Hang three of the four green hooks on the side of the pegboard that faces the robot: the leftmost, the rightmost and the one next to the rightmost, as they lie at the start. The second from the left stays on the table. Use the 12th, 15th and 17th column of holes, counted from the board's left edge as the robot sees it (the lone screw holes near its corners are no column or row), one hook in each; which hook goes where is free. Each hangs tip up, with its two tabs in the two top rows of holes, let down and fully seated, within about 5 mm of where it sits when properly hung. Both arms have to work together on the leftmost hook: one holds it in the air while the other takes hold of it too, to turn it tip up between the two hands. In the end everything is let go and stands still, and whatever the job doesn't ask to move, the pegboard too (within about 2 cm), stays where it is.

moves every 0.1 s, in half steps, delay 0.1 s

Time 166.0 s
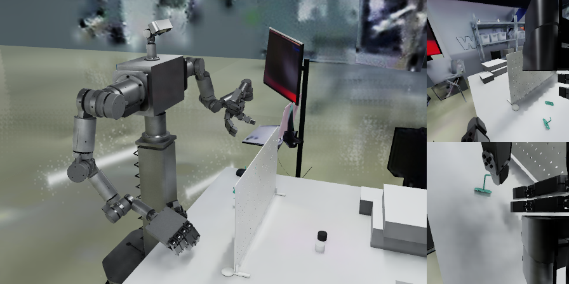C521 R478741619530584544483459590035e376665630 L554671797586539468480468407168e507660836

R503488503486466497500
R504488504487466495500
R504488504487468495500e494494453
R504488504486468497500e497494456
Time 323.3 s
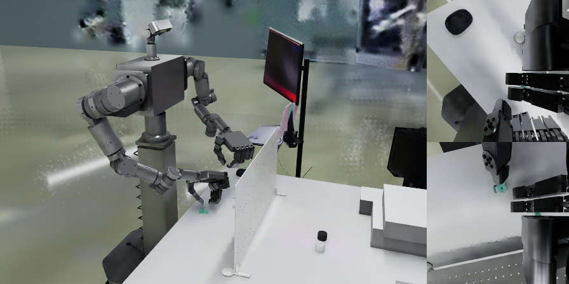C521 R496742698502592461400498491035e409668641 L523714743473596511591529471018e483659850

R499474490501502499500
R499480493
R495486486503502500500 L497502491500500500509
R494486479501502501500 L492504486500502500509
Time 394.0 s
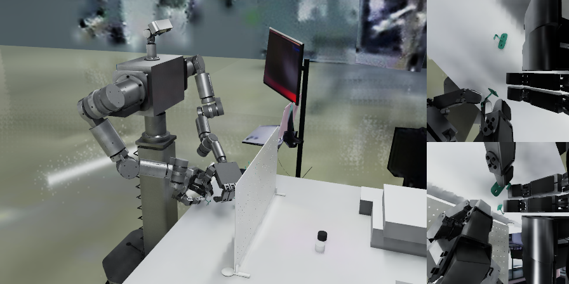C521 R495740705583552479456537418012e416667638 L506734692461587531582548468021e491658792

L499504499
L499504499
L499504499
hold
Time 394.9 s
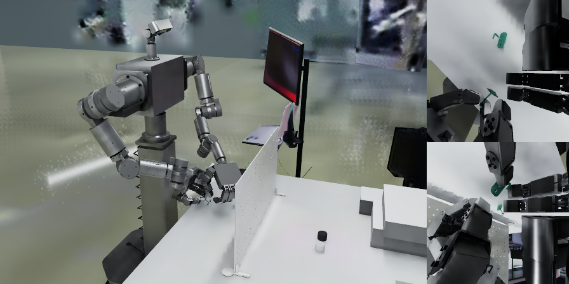C521 R495740705583552479456537418012e416667638 L506735693461586532582548469021e489659791

L494508503
L496508504
L497506503
L497506503
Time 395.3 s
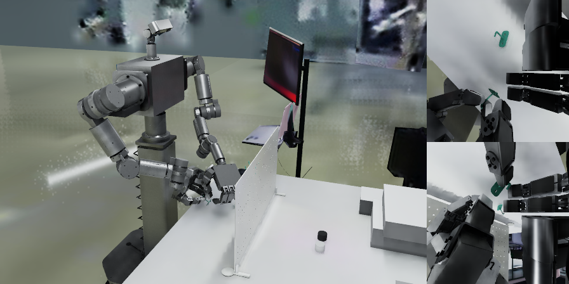C521 R495740705583552479456537418012e416667638 L505737693462586532582548469021e487659791

L497506503
L497506503
L497504503
L497504503e500500500
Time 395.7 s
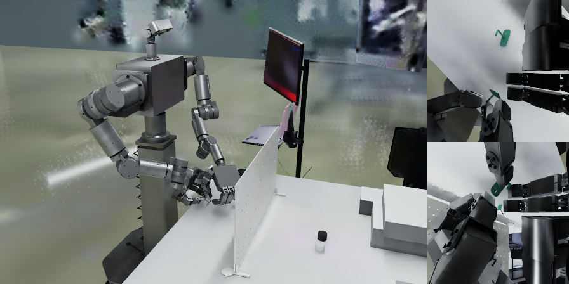C521 R495740705583552479456537418012e416667638 L505738694461586532582548469021e484660791

L497504503
L500506503
L499506501
L497506503
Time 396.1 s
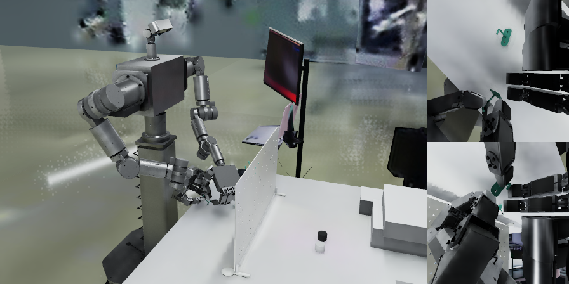C521 R495740705583552479456537418012e416667638 L504739694461586533582548469021e482660790

L496504501e496500498
L497504503e499500499
L500506503e496498496
L496506501501500501500
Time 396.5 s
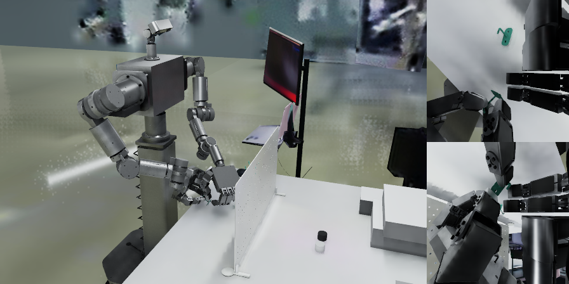C521 R495740705583552479456537418012e416667638 L504740695463586534582548469021e479660789

L494504500e493498496
hold
hold
hold
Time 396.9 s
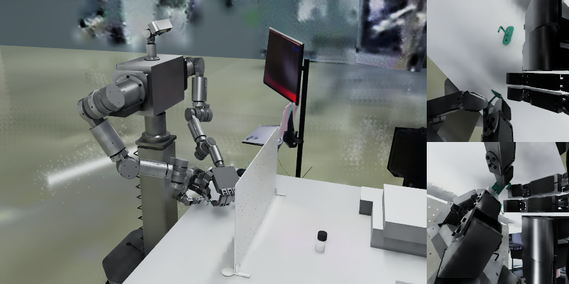C521 R495740705583552479456537418012e416667638 L504740695461586533582549469021e477660788

hold
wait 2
L499502501
L499504501
L497504500e476494487
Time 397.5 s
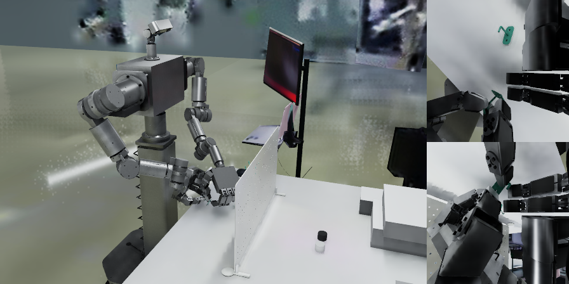C521 R495740705583552479456537418012e416667638 L504741695462586534582548469021e476660787

L494504500e478494488
L496504501
L496504501
L497504503
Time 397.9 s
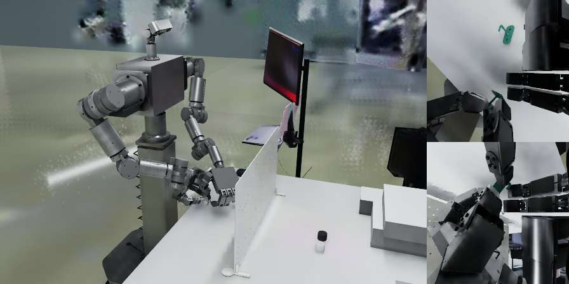C521 R495740705583552479456537418012e416667638 L503741695462586534582548469021e472659785

hold
hold
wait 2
L500502500
L497504500
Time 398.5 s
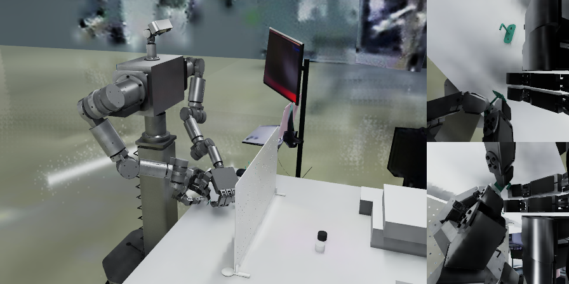C521 R495740705583552479456537418012e416667638 L503742695462586534582548469021e471658784

L496504498
L496502498
hold
hold
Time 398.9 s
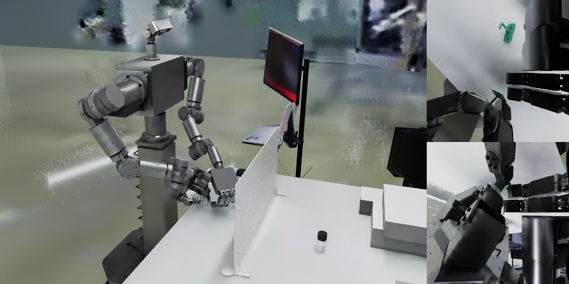C521 R495740705583552479456537418012e416667638 L502742695462586534582548469021e470657782

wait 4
L500502500500500500491
L500500500500500500491
hold
hold
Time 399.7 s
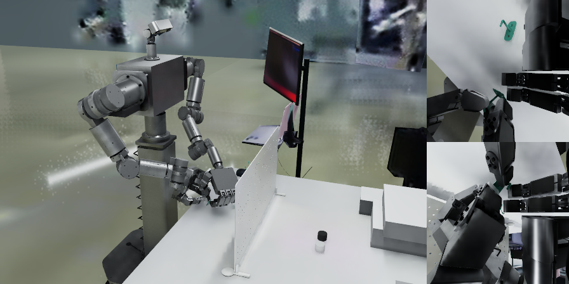C521 R495740705583552479456537418012e416667638 L502742695460586533581549470010e469657782

hold
hold
hold
hold
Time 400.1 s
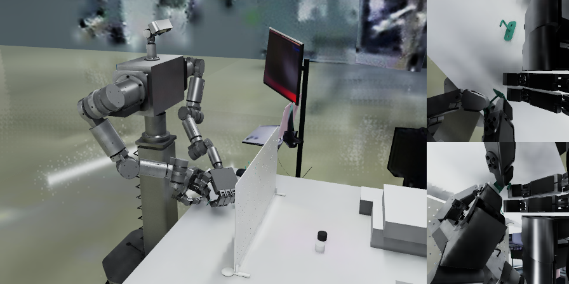C521 R495740705583552479456537418012e415668638 L502742695461586533582549469011e468657782

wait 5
R499500501496500496500 L500500500496500496500
R499500501493500490500 L500498500493500490500
R496500501495498491500 L494496500492496494500
R496500501493498493500 L494496500492498494500
R499500501492500488500 L497496500493498490500
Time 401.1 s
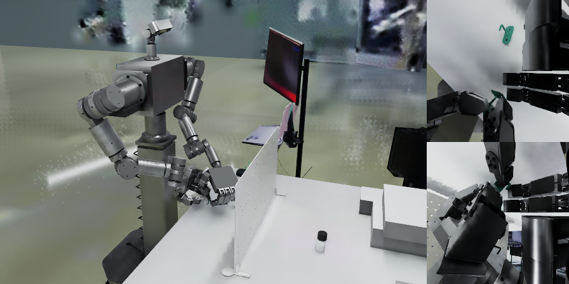C521 R495739705586545477459535416012e413668639 L502741695469590529585540466011e462655780

R497500503493500490500 L497496500493498490500
R496502501493498490500 L496496501492498491500
R499502501492498488500 L496496501492498491500
R496502501493500493500 L496496501493498493500
